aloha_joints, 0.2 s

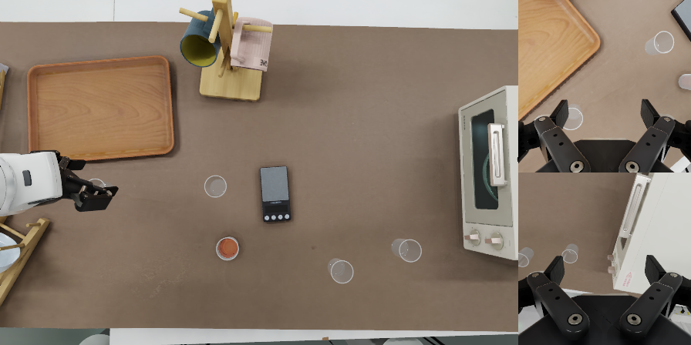R joints -3 -5 0 -93 -3 83 -15, 502 -452 373, -8 -5 -100, 22 -98 3, 87. L joints -10 -18 -4 -133 -20 124 37, 482 294 213, 12 -27 -96, -60 -79 15, 87. Camera 434 -16 865, 9 0 -100, 0 -100 0
[-0.180, -0.310, -0.076, -2.324, -0.342, 2.165, 0.644, 0.99, -0.061, -0.091, 0.004, -1.615, -0.060, 1.450, -0.256, 1.00]

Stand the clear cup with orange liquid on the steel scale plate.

[-0.267, -0.384, -0.043, -2.458, -0.466, 2.227, 0.911, 1.00, -0.061, -0.091, 0.004, -1.615, -0.060, 1.450, -0.256, 1.00]
